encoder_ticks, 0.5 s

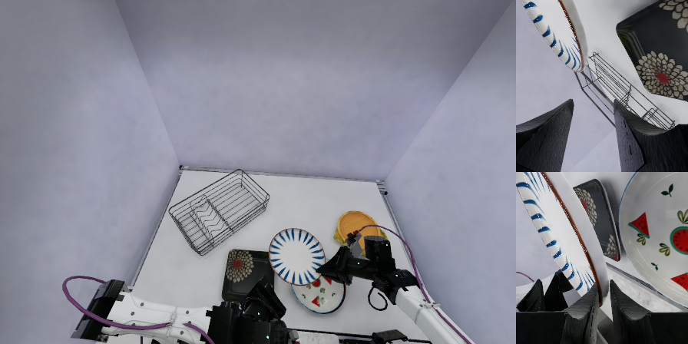R joints 11 60 33 -24 -41 52, 203 -131 150, 34 74 -58, -26 -52 -81, 10. L joints -92 65 48 -40 -43 55, 133 64 194, 67 -39 -62, -41 51 -76, 41. Camera -55 75 896, 68 4 -73, 7 -100 1
2177,2729,2423,1778,1584,2641,10,1001,2792,2589,1589,1555,2676,41

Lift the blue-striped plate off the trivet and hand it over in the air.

2231,2744,2436,1797,1619,2675,0,1001,2792,2589,1589,1555,2676,42
